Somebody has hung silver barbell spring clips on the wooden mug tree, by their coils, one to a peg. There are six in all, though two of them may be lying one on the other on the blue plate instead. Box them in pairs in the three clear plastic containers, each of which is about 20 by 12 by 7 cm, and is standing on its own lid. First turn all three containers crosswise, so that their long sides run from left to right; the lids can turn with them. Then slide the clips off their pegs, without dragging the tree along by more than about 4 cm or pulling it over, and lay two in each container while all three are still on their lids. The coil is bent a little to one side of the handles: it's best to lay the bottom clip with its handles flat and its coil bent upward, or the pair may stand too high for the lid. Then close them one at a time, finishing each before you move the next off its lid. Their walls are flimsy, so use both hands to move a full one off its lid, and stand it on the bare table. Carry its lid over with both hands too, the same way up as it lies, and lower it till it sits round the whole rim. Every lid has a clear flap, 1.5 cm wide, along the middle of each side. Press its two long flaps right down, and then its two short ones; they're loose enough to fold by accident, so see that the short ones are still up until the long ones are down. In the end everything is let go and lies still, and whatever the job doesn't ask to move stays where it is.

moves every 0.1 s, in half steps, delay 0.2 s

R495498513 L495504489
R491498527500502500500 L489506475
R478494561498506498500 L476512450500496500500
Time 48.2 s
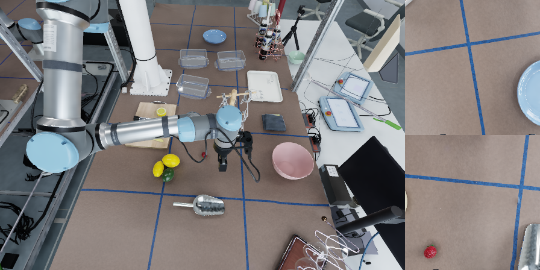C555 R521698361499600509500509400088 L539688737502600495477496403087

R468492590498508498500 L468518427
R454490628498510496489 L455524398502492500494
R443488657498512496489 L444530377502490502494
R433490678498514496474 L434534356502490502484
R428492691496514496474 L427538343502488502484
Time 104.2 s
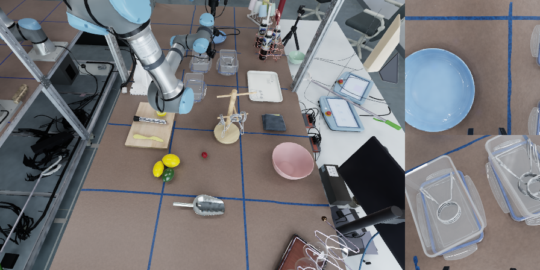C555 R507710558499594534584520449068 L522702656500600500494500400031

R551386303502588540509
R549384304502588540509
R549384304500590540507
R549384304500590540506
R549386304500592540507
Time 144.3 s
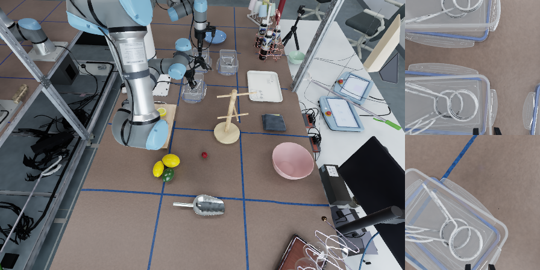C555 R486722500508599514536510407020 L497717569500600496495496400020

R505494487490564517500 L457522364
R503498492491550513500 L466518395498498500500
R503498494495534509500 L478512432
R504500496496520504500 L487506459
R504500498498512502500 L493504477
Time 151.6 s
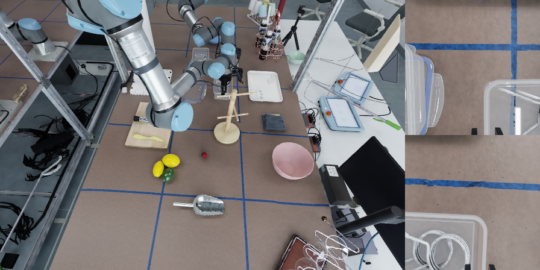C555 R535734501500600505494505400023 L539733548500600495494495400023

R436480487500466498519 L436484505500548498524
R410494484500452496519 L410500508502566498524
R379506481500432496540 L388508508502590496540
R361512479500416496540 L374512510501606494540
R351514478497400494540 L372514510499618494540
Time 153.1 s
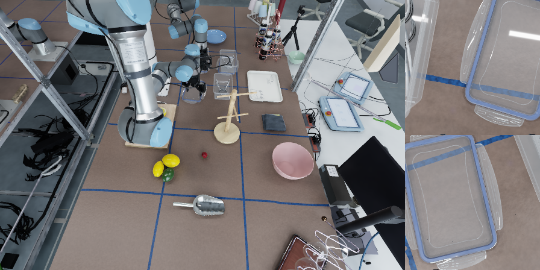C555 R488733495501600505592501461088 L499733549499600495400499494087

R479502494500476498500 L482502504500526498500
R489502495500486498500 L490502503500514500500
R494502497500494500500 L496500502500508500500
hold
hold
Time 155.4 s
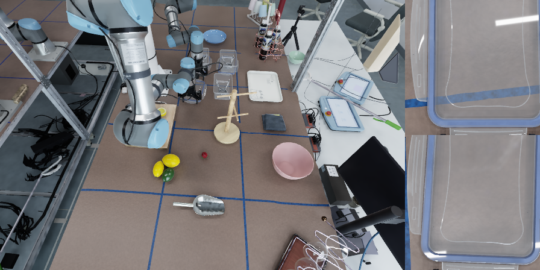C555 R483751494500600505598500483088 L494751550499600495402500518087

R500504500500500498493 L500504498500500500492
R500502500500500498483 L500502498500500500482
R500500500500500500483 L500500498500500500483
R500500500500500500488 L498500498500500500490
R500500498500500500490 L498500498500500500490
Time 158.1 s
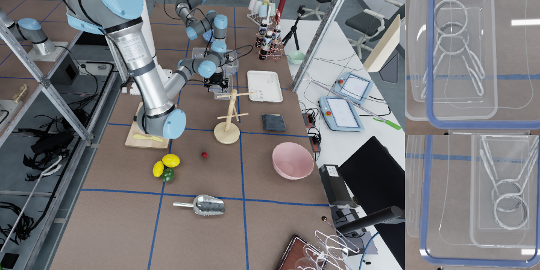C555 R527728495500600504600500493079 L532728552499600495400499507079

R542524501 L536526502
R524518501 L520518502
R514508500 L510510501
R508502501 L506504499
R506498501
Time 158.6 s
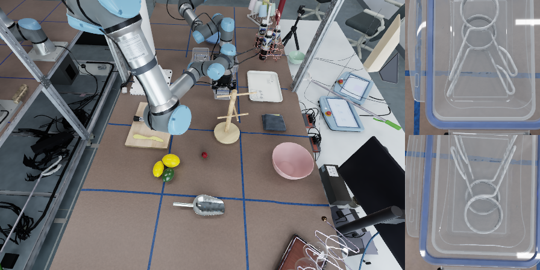C555 R535732495500600505600500494079 L539732552499600495400499505079

R504498502
R502496502
hold
hold
hold
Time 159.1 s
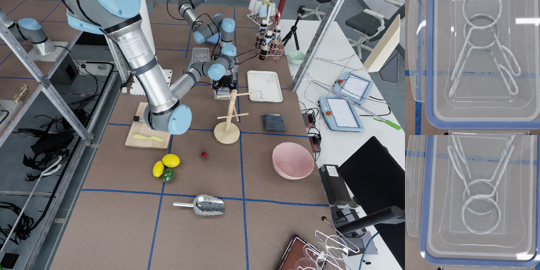C555 R535732495500600505600500494079 L539732552499600495400499505079

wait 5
R500506500 L500506500
R502512502 L500512502
R502518502 L500516502
R502522502 L500522502
R500522502 L498522502
R498522502 L498524502
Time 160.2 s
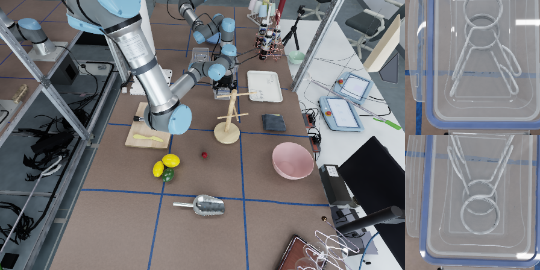C555 R536733495501600505600500494079 L540732552499600495400500505079

R498516502500498500514 L496520502500500500514
R498512502500498500509 L496516502500500500508
R498508500500498500509 L496512502500500500508
R498506500498498500509 L496510502500500500508
R496506500498498500505 L498508502
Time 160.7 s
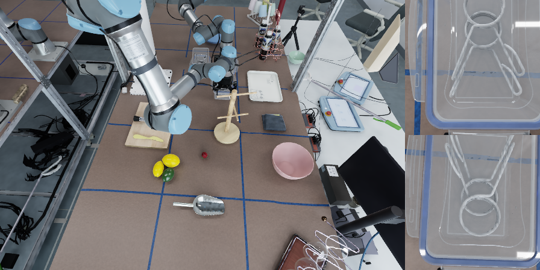C555 R536735496501600506600500494082 L540734552500600495400500505084

R496506498 L498508504
R496504498 L500506504
hold
hold
hold
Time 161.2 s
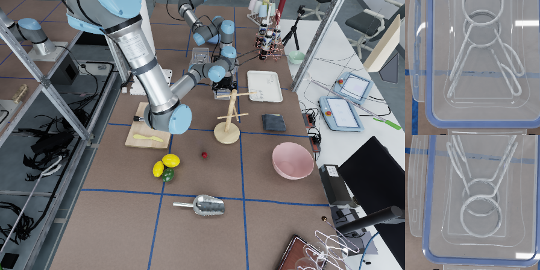C555 R535736496501600505600500495087 L539735553499600495400500505087

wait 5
R502486500 L500484498
R502472500 L500470498
R500450500 L502446498
R500432500 L504426498
R487434505504502500492 L519428492496500500492
R473440511508502499492 L533436488492500503492
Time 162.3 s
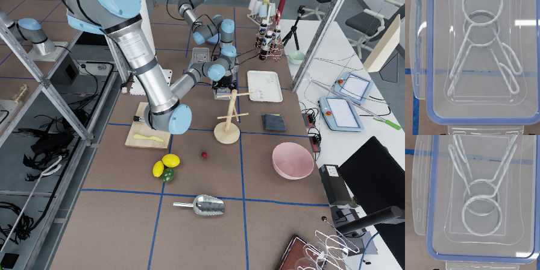C555 R535732496500600505600500495087 L539732553499600495400500505087

R442458522516502496474 L564456477484500504474
R415474529523502493474 L591472466477502507474
R395488548529502491463 L609486452471502509464
R386496559533502490464 L618494441467502510465
R402504579535502488464 L604500422465502510467
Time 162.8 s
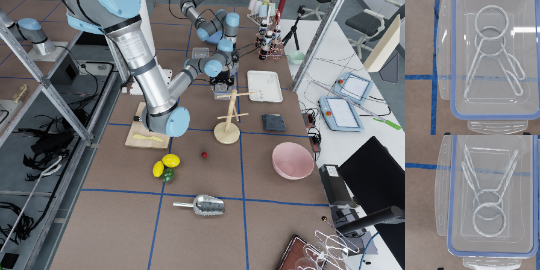C555 R528725498502599512600498494067 L547725550497599488400498505064

R420508593535502490470 L584506406465502510470
R447514608531502491473 L557510391467502510476
R469518620529502491479 L531514380471502509479
R485518606523502493485 L516512392477502507486
R494516591519500494488 L506510409481502506488
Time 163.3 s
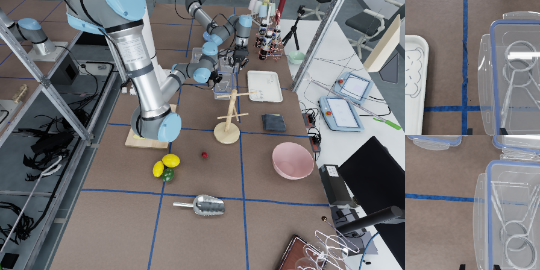C555 R515726511508595529600494492031 L560726536492595471400494507031

R499510563514500496495 L499508436486500504500
R500508538508500497500 L495506458492500503500
R500504522 L495502476
R499504512 L496502486
R499502506 L497500492
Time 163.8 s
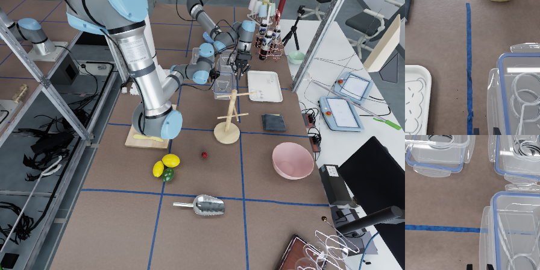C555 R515728522510593536599492492019 L561727526490593464401492508019

R498502504 L497500494
L498500496
hold
hold
hold
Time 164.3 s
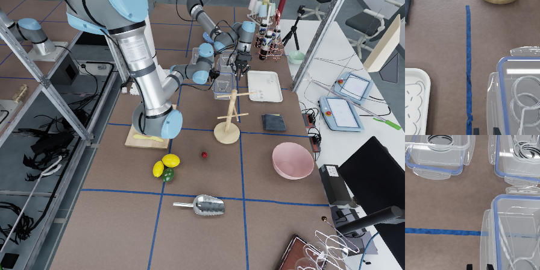C555 R515728523511592537599492491019 L561727525489592463401492508019

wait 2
R502510500 L500510502
R502520498 L502522502
R502530500 L500534502
R502538500 L502540502
R502540500 L500542500
R502540500 L498542500
R506532499 L492532499
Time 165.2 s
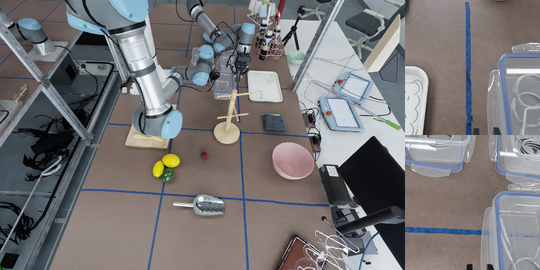C555 R515731523511592537599492491019 L561731525489592463401492508019

R510526499 L488524499
R508516501 L490514499
R506510499 L492510501
R506504499 L494508503
R506502499 L494506503
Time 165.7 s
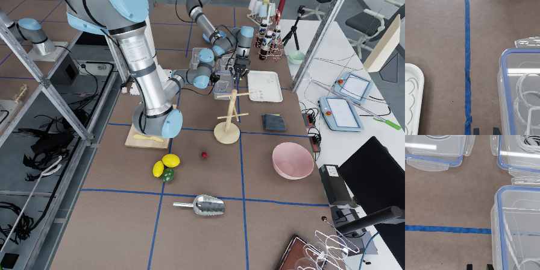C555 R515736523510592537599492492019 L560735524490592463401492508018

R506502497 L494506503
R506500497 L494506503
R506500497 L494506503
R506500497 L494506503
R506500497 L494506503
R506500497 L494506503
R506500497 L494506503
R506500497 L494506503
R506500497 L494506503
R500490498 L502498502
R492480499 L510490501
R490458497 L512470503
R488440497500502500500 L514450502
R489440487500510502500 L515440510502494502500
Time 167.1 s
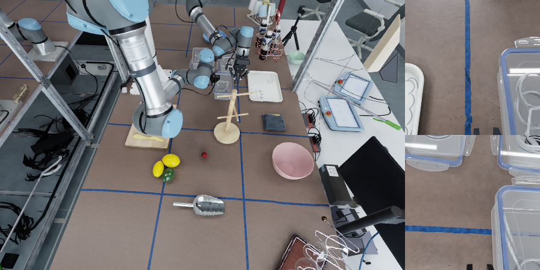C555 R515735523511592537599492492019 L560735525489592463401492508018

R492444479498518504500 L512436517502488502500
R497458456497534510500 L506454540507470505500
R503472437496550515500 L505470560509454507500
R506484411494570521500 L501482586513432513500
R510492390491588525500 L500490609518412516500
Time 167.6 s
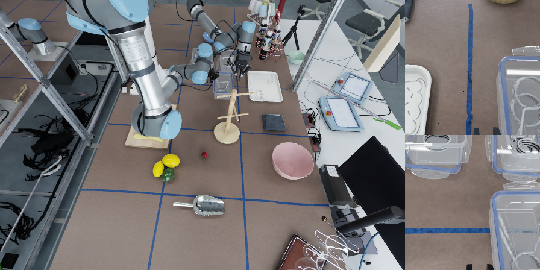C555 R513727520511593535598495482019 L561727527490593464401490501019

R517496379491602529500 L493496623522398518500
R522498373489610531500 L488498632524388519500
R538498387490614533500 L473498620524382519500
R552498404490616533500 L457500605524378521500
R570500426488618534500 L434502582524378521500
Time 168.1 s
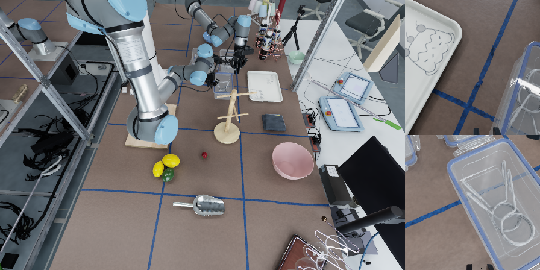C555 R516726504512596525578506438019 L560726543498596471413484453019

R586500444488618534500 L414504560524376521500
R592502460489612531500 L408504544524382521500
R593500470489606529500 L405504535524388519500
R580502477491590525500 L418504527520406516500
R567502483492574521500 L430506522518422514500
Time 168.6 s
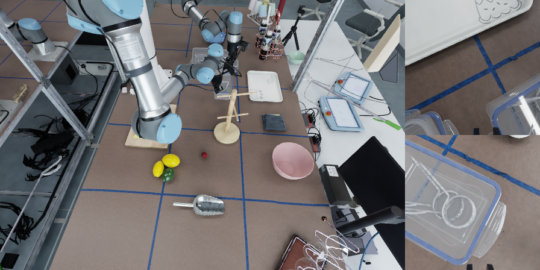C555 R527727494506599513528511405019 L549726553501599484460485409019

R547508489496552515500 L451512515511446509500
R531514493497534508500 L467518512509464505500
R519512494498518504500 L481516508504480504500
R512510497500510502500 L491512507502490502500
R508504497 L496508504
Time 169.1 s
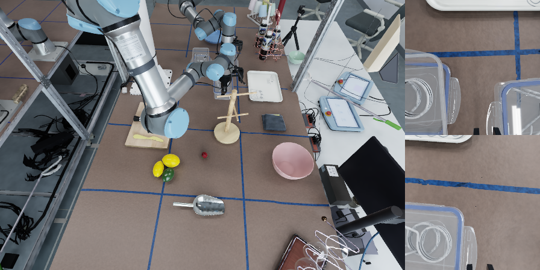C555 R535728492501600509496509400019 L540727555500600491492491401019

R504502498 L498504504
R504500500 L500504504
L500502504
L500502504
hold
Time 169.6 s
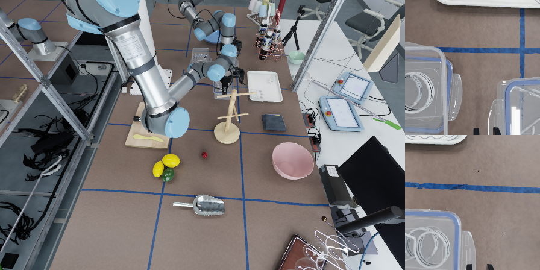C555 R535729492501600509495509401019 L540728555499600491494491401019

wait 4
R500510500500498500500 L498510498500498500500
R502520498498496500500 L496520496
R502532498 L496530496500496500500
R500540500 L494540497
R498542502 L496542496
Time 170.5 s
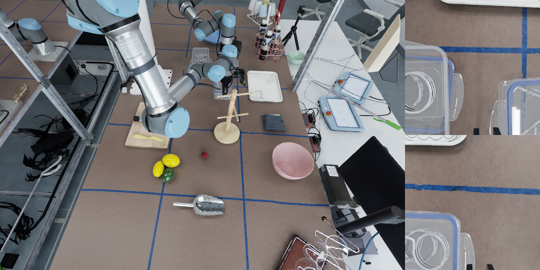C555 R536730492501600509495509401019 L540730555499600491495491401019

R498542504 L498542496
R497534508 L497534492
R497526512 L499526488
R497518512 L499516488
R497510508 L499508488
